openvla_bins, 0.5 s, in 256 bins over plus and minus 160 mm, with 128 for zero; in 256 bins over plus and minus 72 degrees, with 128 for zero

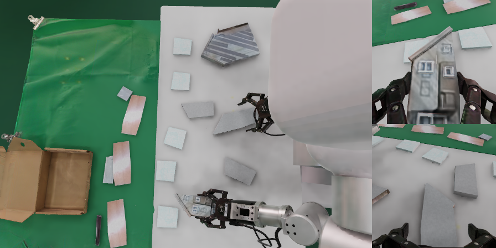R 230 -24 972, -63 30 72, -26 -95 17, 105. L 50 302 872, -72 14 68, 12 -94 31, 72. Camera 990, 0 -18 -98

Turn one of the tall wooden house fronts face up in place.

128 128 128 128 128 128 226 130 127 176 140 137 122 127
